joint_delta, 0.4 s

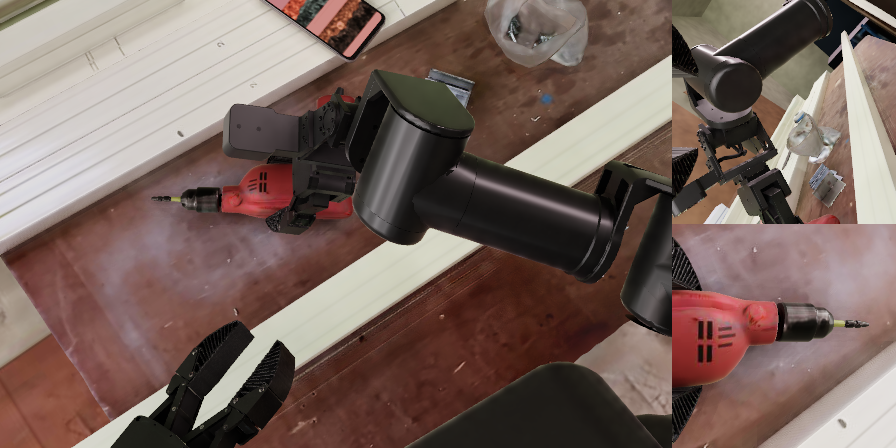R joints -17 -17 36 -102 19 70 48, 424 -72 23, 22 37 -90, 81 -59 -4, 64. L joints 13 80 -35 -136 -102 5 19, 256 47 275, 30 -94 -16, 69 33 -64, 52. Camera 157 33 1114, 17 -12 -98, -58 -81 0

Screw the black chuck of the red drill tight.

R499495505491503508503524 L500500500500500500500501
